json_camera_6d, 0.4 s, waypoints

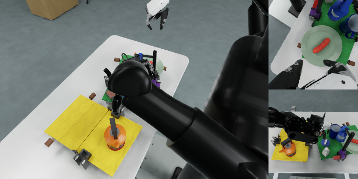R 101 -281 819, 2 82 58, -100 5 -4, 38, tips -17 115 200, -17 170 214, -29 117 165, -49 121 160, -70 124 156. L -34 -27 812, 24 44 87, -66 -58 48, 35, tips 19 101 206, 21 167 209, 30 114 157, 51 119 153, 72 124 149. Camera 697, 0 -64 -77
{"right": {"position": [0.101, -0.281, 0.819], "rotation": [0.062, 0.574, -0.817, -0.998, 0.051, -0.040], "gripper": 0.038, "thumb": [-0.017, 0.115, 0.200], "index": [-0.017, 0.170, 0.214], "middle": [-0.029, 0.117, 0.165], "ring": [-0.049, 0.121, 0.160], "little": [-0.070, 0.124, 0.156]}, "left": {"position": [-0.034, -0.027, 0.812], "rotation": [-0.713, 0.686, -0.146, -0.658, -0.582, 0.478], "gripper": 0.035, "thumb": [0.019, 0.101, 0.206], "index": [0.021, 0.167, 0.209], "middle": [0.030, 0.114, 0.157], "ring": [0.051, 0.119, 0.153], "little": [0.072, 0.124, 0.149]}}

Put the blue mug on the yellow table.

{"right": {"position": [0.100, -0.281, 0.819], "rotation": [0.061, 0.574, -0.817, -0.998, 0.050, -0.040], "gripper": 0.044, "thumb": [-0.017, 0.116, 0.200], "index": [-0.017, 0.169, 0.214], "middle": [-0.029, 0.117, 0.165], "ring": [-0.049, 0.121, 0.160], "little": [-0.070, 0.124, 0.156]}, "left": {"position": [-0.033, -0.048, 0.802], "rotation": [-0.719, 0.681, -0.139, -0.650, -0.587, 0.483], "gripper": 0.034, "thumb": [0.019, 0.101, 0.206], "index": [0.021, 0.167, 0.209], "middle": [0.030, 0.114, 0.157], "ring": [0.051, 0.119, 0.153], "little": [0.072, 0.124, 0.149]}}
